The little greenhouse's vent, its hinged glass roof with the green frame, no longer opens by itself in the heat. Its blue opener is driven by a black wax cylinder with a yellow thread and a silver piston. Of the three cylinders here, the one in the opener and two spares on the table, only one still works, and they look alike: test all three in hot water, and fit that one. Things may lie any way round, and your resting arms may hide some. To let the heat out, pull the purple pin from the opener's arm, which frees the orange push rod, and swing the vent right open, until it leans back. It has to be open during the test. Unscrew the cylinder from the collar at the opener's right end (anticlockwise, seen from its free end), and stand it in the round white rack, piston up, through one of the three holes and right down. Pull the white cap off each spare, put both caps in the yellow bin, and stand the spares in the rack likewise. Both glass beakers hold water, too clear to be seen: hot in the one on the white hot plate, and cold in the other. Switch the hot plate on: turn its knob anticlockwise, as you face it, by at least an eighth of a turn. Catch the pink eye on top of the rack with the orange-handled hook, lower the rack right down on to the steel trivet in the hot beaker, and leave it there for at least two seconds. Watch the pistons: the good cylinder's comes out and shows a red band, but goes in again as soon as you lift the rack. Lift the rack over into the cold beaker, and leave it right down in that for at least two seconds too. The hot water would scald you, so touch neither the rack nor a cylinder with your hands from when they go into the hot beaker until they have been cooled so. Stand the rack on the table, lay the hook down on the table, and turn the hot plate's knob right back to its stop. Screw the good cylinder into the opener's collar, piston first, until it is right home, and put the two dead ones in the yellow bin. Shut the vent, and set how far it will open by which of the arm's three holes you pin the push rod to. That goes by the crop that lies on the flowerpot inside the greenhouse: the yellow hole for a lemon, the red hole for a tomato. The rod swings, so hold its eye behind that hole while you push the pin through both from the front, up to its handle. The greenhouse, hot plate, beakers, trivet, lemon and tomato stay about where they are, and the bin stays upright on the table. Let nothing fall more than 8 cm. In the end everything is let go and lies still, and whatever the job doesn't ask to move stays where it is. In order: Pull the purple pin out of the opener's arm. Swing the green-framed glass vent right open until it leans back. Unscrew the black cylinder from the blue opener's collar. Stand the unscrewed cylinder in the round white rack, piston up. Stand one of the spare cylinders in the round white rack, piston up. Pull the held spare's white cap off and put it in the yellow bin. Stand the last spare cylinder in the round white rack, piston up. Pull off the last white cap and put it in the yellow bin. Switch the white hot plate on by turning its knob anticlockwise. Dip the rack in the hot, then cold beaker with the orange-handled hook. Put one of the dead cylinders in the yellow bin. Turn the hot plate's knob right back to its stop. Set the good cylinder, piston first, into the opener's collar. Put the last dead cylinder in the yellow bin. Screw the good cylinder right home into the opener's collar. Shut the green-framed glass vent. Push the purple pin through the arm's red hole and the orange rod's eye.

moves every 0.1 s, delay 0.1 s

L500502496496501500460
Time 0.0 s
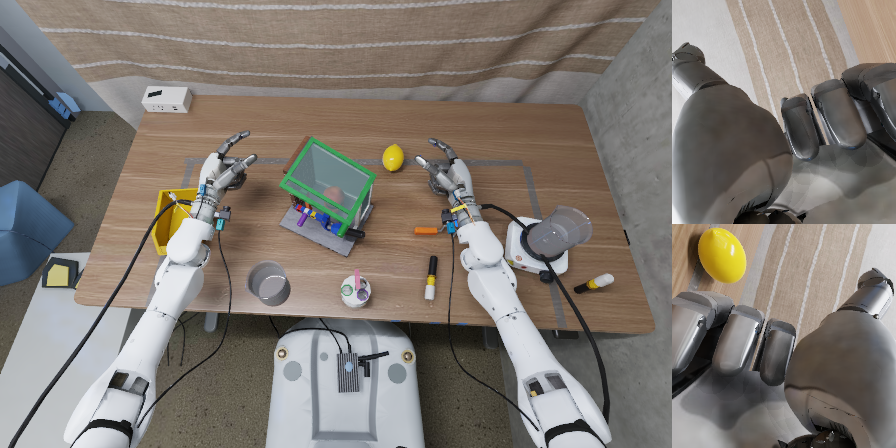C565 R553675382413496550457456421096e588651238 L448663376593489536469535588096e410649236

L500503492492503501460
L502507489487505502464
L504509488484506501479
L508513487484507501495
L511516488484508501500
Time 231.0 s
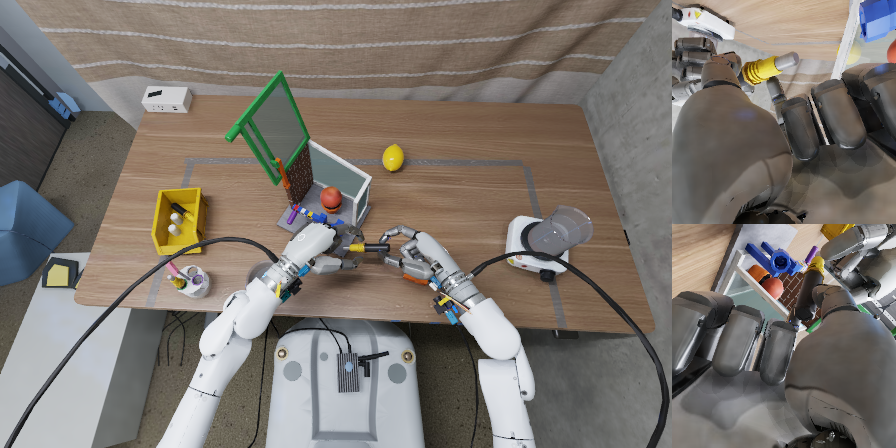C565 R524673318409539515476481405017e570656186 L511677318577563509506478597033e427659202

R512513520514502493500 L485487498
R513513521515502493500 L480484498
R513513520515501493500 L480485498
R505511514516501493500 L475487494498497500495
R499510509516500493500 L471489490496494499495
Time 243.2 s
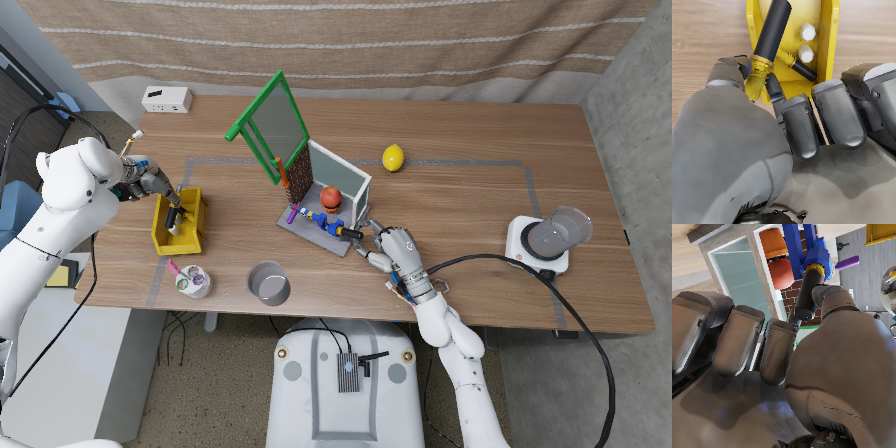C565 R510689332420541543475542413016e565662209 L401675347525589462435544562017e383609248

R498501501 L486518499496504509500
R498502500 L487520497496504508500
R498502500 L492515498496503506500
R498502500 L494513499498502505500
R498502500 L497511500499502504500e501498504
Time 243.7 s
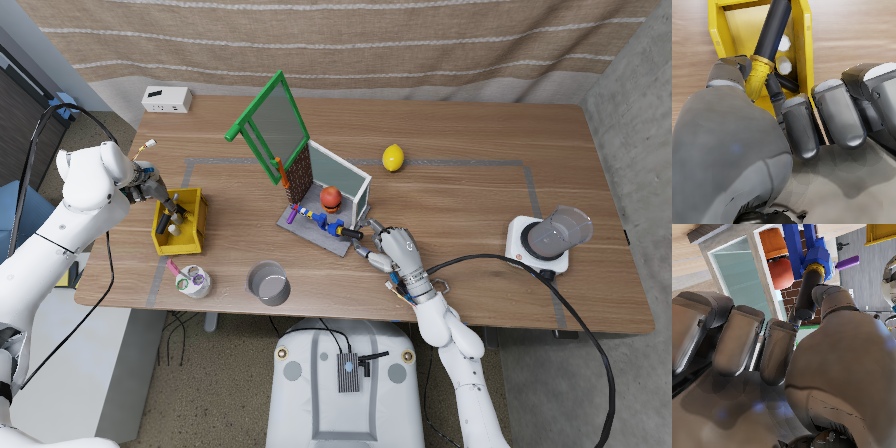C565 R510689332420541543475542413016e565662209 L395682346511589456433540563017e385610251

R498502500 L498511500499502503500e500497504
R498502500 L497508500499501503500
R498502500 L497507500
R498502500 L498508501500501502500
R498502500 L497508501499502503500
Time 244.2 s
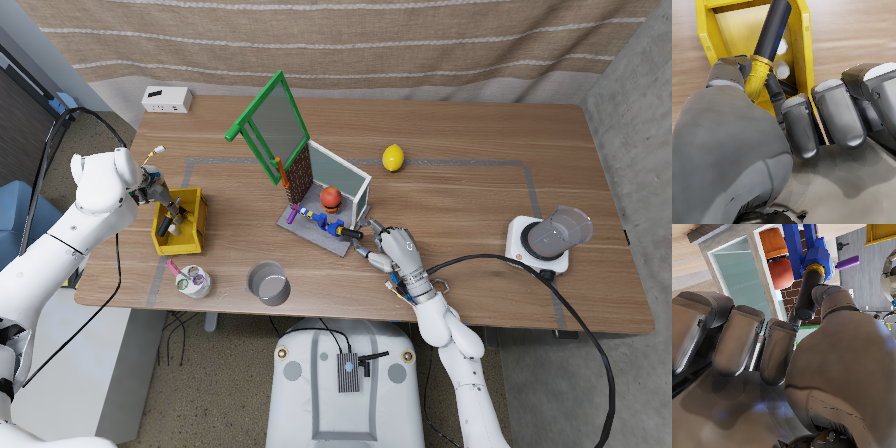C565 R510689332420541543475542413016e565662209 L394687346507589455433538564017e385610252

R498502500 L498507500
R498502500 L500503500
R498502500
R498502500
R498502500
R498502500
R498502500
R498502500
R498502500
R498502500
R498502500
R498502500
R498502500
R498502500
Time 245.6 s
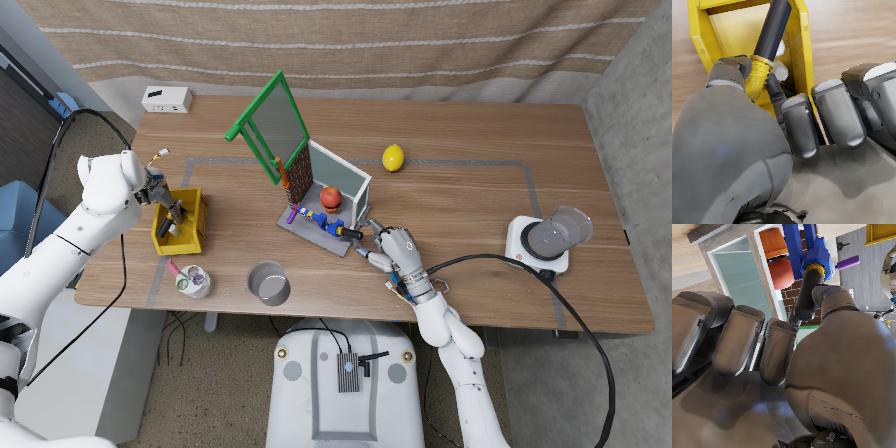C565 R510689332420541543474542413016e564662208 L393689346504588454433537565017e386611253

R497502500494503503500 L499510500
R497502500487506506500 L499520500
R498502499484508507500 L500528497
R499504498484509507500 L501531496
R499505497484509507500 L501529496
R499505497483508508500 L501527496
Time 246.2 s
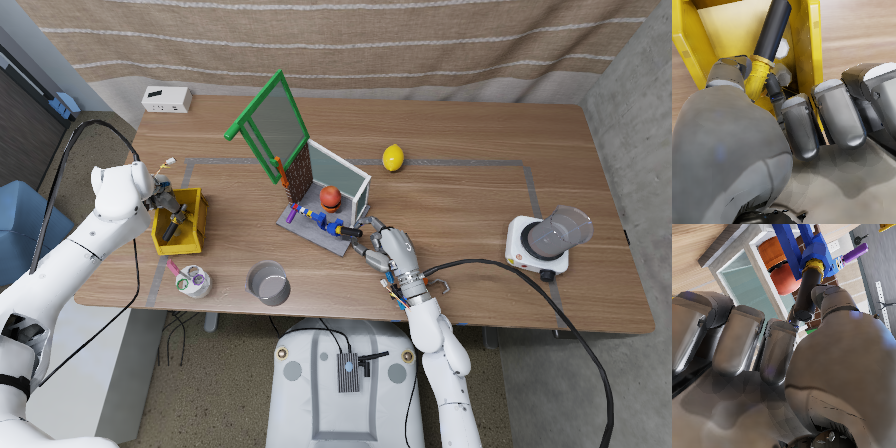C565 R509688333420541544461519410016e555661199 L393698347503589454433536565017e388614253

R498505497483508508500 L501517497499500500520
R498505497490505504500e499496486 L501507497499500500520e501502500
R498505496489504504500e503497487 L501505496499500500509
R497504496492502502500e507498492 L501504497e500501499
R497504496496501501500e510500495 L500504496e500501499
